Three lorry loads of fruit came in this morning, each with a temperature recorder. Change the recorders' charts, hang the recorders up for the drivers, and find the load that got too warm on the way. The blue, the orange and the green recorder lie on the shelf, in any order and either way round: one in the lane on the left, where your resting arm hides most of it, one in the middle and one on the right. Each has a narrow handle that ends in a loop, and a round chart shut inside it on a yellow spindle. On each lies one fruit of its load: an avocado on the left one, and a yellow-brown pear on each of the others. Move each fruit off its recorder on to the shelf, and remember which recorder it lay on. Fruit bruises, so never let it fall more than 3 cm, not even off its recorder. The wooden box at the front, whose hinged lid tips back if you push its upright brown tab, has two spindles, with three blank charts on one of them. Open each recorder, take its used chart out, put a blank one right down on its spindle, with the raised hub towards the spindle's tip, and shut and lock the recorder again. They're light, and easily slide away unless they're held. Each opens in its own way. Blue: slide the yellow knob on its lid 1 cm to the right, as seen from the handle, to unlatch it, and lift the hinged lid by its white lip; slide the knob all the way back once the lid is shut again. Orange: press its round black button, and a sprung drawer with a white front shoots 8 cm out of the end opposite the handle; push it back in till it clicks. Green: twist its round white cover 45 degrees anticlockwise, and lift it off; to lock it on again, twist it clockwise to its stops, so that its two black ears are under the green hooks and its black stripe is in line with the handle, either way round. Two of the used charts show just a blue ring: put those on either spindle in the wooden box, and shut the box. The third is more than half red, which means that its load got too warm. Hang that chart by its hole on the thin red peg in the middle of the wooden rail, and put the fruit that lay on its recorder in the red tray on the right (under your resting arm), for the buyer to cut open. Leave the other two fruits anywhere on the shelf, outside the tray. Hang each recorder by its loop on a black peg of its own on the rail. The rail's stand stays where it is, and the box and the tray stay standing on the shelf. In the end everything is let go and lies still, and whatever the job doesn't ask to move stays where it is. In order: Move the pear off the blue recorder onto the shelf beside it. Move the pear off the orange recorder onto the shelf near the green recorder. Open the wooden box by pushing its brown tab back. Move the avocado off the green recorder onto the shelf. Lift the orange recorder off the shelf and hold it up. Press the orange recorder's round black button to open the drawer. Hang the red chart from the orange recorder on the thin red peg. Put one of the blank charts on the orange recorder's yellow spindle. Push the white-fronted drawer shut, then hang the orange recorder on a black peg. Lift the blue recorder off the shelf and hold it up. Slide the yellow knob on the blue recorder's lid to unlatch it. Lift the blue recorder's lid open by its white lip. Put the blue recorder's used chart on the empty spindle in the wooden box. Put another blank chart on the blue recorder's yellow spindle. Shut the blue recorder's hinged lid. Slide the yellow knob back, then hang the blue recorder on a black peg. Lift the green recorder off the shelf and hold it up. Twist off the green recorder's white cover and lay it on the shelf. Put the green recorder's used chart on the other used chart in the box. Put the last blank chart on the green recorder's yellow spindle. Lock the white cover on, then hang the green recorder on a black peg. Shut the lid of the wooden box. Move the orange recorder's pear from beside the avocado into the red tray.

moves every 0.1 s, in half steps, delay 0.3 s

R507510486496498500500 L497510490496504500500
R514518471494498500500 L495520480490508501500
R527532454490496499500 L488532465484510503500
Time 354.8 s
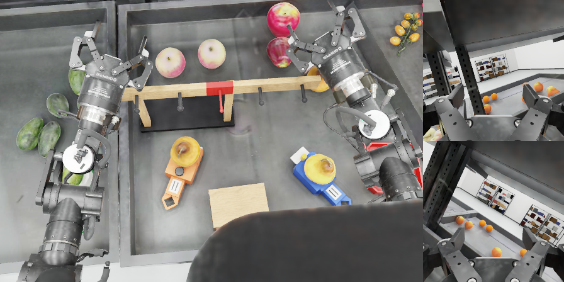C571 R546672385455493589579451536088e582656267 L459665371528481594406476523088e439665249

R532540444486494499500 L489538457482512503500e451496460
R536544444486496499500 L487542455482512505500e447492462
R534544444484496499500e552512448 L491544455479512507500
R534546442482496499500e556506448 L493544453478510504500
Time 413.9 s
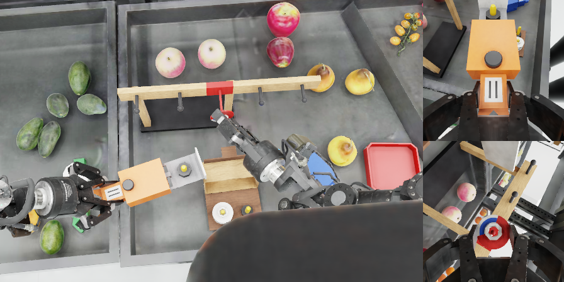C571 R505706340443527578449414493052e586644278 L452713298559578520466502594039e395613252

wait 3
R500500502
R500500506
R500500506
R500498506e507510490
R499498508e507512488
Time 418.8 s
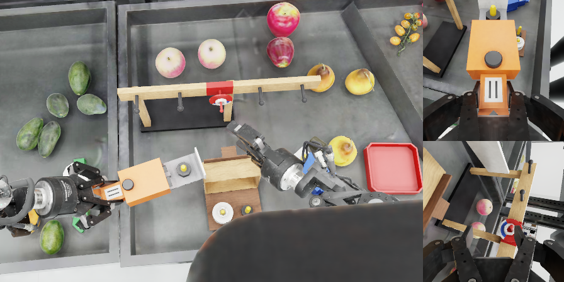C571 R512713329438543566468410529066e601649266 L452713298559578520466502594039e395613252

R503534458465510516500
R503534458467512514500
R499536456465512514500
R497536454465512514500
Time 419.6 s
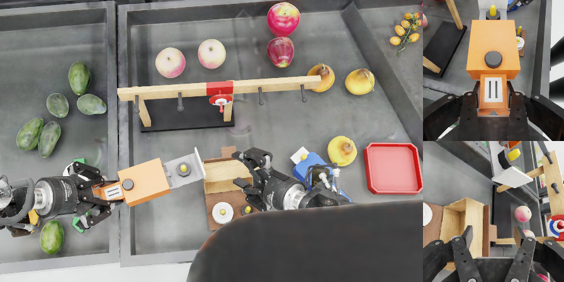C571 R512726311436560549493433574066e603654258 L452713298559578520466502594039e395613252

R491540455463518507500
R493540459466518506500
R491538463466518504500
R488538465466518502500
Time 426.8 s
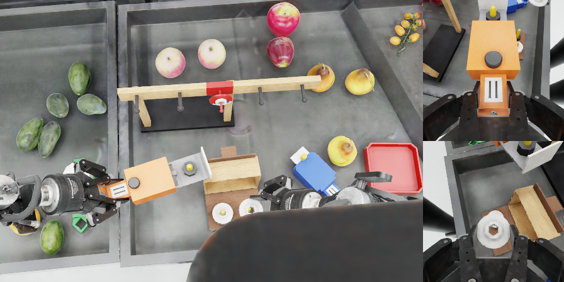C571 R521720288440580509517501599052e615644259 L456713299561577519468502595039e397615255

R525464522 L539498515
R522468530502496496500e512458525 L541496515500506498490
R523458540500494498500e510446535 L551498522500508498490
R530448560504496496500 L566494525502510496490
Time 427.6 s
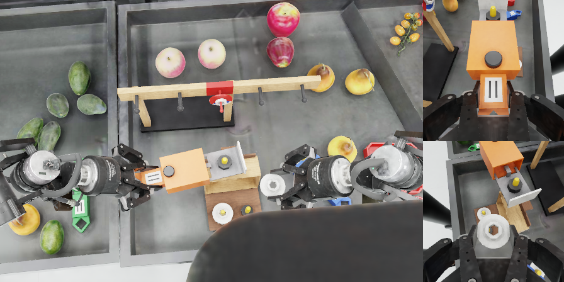C571 R531703300442581504510502600052e620628267 L476713307564576512478503598039e405619266

R499490536504496498500 L535496515502508500490
R494502526 L537498515500508500490
R492504522500496498500 L545496515500510498490
R495504514e480476525 L535496513502508500490
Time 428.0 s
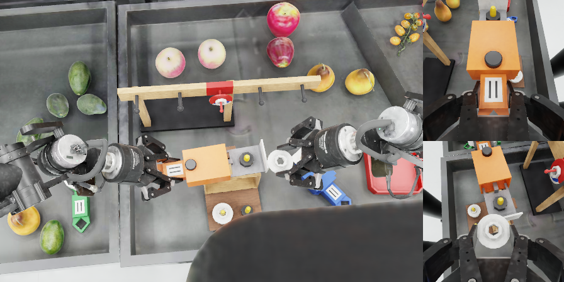C571 R534700310444583502506501600052e617622273 L485712310565576508485503599039e411621272

R495502514e482470525 L529496512502506500490
R497494518 L520498507e521492518
R493498510 L516498507500504500490e519490517
R494506502 L514498507
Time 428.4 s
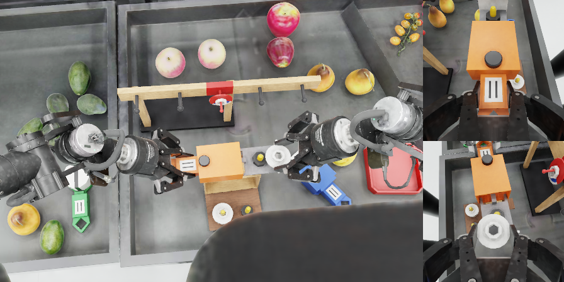C571 R533701313444583501504502600052e614620277 L492712313566575505490502600039e416622276

R494508500e487488513 L516496507500504500490
R496510500e487484513 L514498503
R494502506 L514498507502504500490
R494502504 L514498505
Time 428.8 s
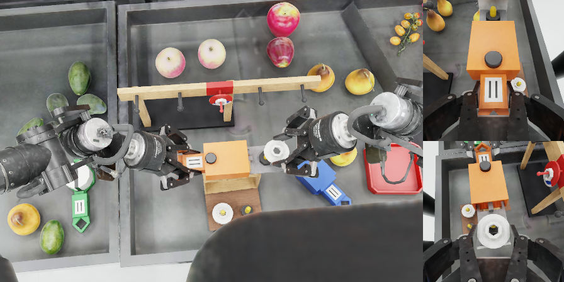C571 R532702313444583501504502600052e612618278 L495711314566575503493502600039e419621279

R496502500 L508498503
Le508492507
Le508492507
hold
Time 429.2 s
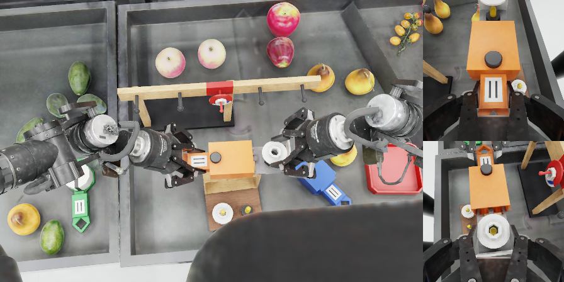C571 R532702314444583501504501600052e611617280 L497711314566575502495502600039e421621280

hold
hold
hold
R500504500
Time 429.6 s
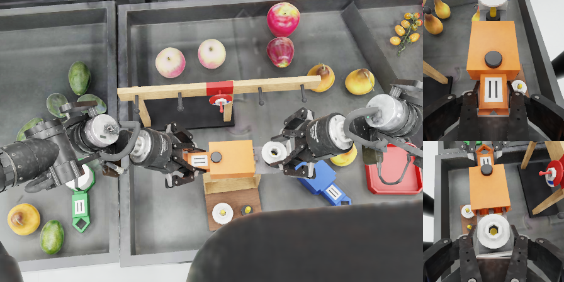C571 R532703314444583501504501600052e611617280 L497711315566575503495501600039e421621280

R500510502
R500514500
R500516498e489496507
R500512498e489490509
R500502504
R498504504
R500512500
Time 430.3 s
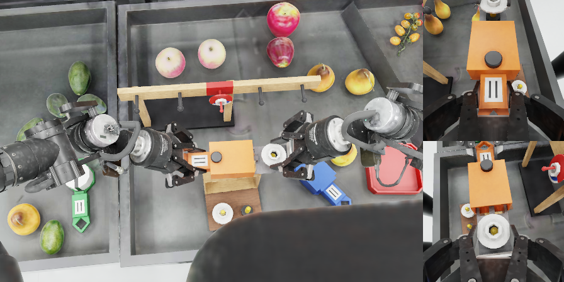C571 R532706314445583501504502600052e609617280 L497711315566575502495501600039e421621280

R500516498
R500518498e487500507
R500512498e487494509
R498508502
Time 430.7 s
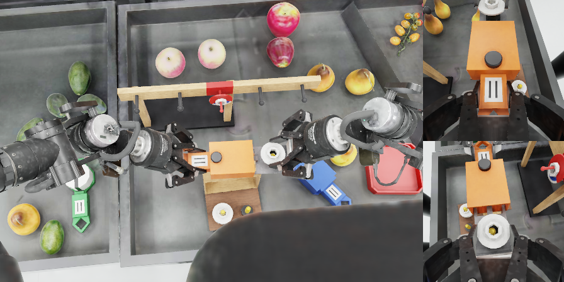C571 R532707315444583502504501600052e608617281 L497711314566575502495501600039e421621281

R498510502
R500510500
R500508498
R500508498
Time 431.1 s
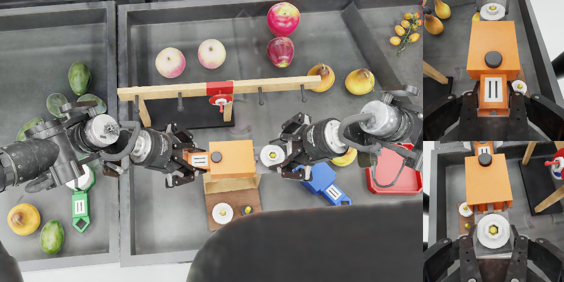C571 R532710315444583501504501600052e607617282 L497711315566575503494501600039e421621281

R500506498e492496505
R500504498e492494505
hold
hold
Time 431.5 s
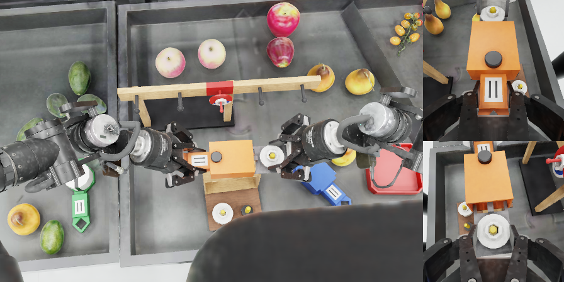C571 R532711314444583501504501600052e606617282 L497711315566575502495501600039e421621281

hold
hold
R500500502500498500516
R500500502500498500516
R500500500500500500511
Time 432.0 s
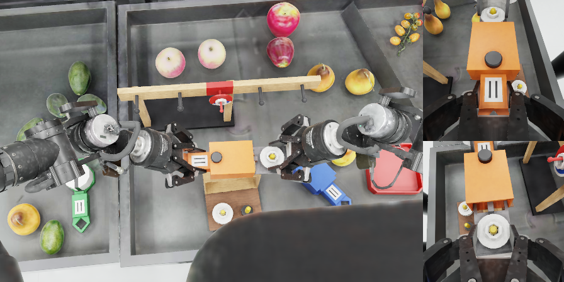C571 R532711314444583501504501600052e606616283 L497711315566575502495501600039e421621281

hold
hold
hold
hold
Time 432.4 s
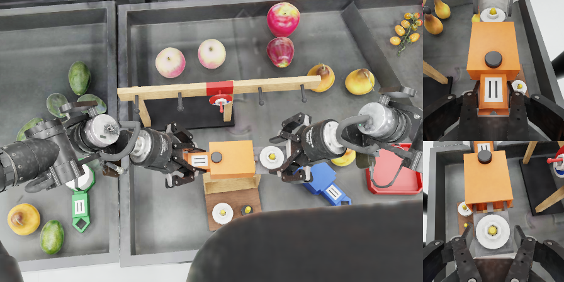C571 R531711315444583501503501600066e606616283 L497711314566575502495501600039e421621281

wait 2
R504494498
R510486499
R524468500
R536454501
R548468503502504496500e525456488
R548486505503506492500e517464491
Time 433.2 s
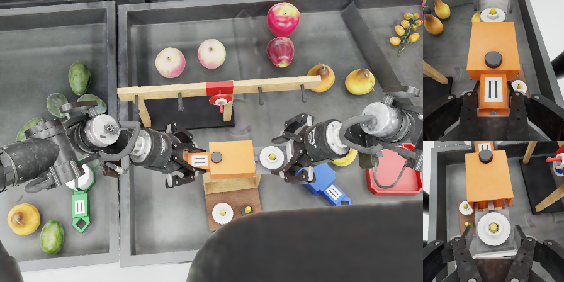C571 R534708314444583501503501600066e608614282 L497711314566575502495501600039e421621281

R540490507502504494500
R530492506502502496500
R526496502
R520500501500500498500
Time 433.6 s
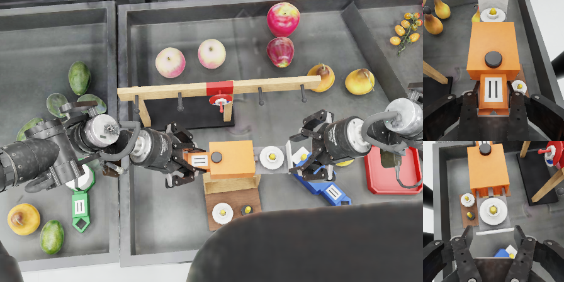C571 R543704314447585503506500600066e612608280 L497711314566575502495501600039e421621281

R516504503498500498500
R514506503e492490505
R512506501498500498500e491490507
R510502507
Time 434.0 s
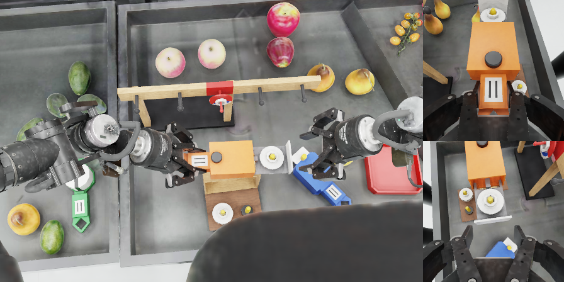C571 R547704315449586503507501600066e613607279 L497711314566575502495501600039e421621281

R508502505
R504504500
hold
hold
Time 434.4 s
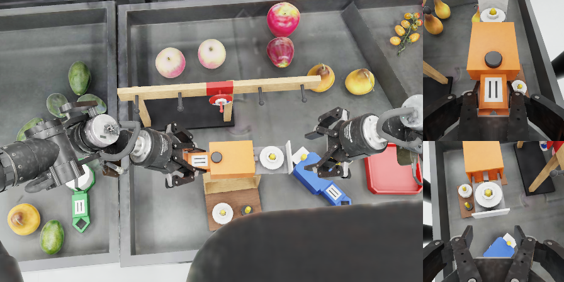C571 R550705316449586503507501600066e613606279 L497711314566575502495501600039e421621281

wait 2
R500500498498500498495
R500500500500500498495
R498498502500500500490
R500498502500500500490
